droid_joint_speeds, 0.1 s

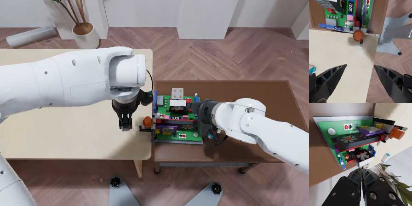R joints -37 -37 20 -116 -54 -13 50, 470 -51 164, 55 41 -73, -2 88 48, 0. L joints -31 -51 42 -103 -48 55 -53, 400 183 185, 1 11 -99, -99 -14 -2, 77. Camera 85 64 814, 51 3 -86, 5 -100 0

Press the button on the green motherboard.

[0.35, -0.46, -0.13, 0.63, 0.32, -0.53, 0.56, 1.00, 0.03, -0.01, 0.00, 0.02, -0.01, -0.02, 0.01, 0.00]
